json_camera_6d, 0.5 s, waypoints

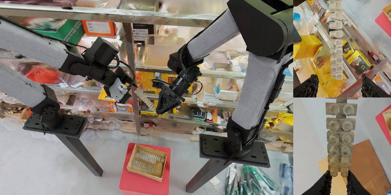R 51 50 612, -59 78 20, 51 17 84, 20. L -60 -27 646, 65 37 66, -62 76 19, 50. Camera 1243, 0 -62 -78
{"right": {"position": [0.051, 0.050, 0.612], "rotation": [-0.626, -0.599, 0.500, 0.510, 0.171, 0.843], "gripper": 0.020}, "left": {"position": [-0.060, -0.027, 0.646], "rotation": [0.429, 0.538, -0.726, -0.625, 0.757, 0.192], "gripper": 0.050}}

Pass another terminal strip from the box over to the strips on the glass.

{"right": {"position": [0.051, 0.050, 0.612], "rotation": [-0.626, -0.600, 0.498, 0.511, 0.167, 0.843], "gripper": 0.007}, "left": {"position": [-0.035, -0.019, 0.669], "rotation": [0.431, 0.541, -0.723, -0.615, 0.762, 0.203], "gripper": 0.050}}
